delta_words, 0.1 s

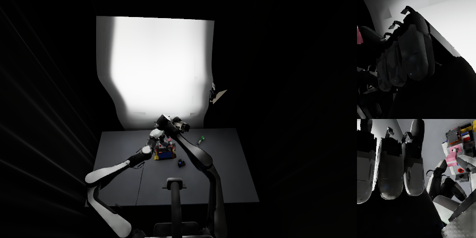R 50 879 558, 39 82 -43, -3 -45 -89, 89, tips 24 135 75, 30 18 84, 25 75 10, 40 75 -2, 55 74 -17. L -38 971 576, 95 29 13, -13 -1 99, 18, tips 35 -95 68, 35 -49 70, 16 -73 11, 30 -72 -4, 44 -72 -18. Camera 1192, 2 79 62, 100 -3 0

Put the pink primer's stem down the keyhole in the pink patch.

R right 0 open 5i500500500m500500500 L down 5 tipaway 0 close 18t500500500r500500500
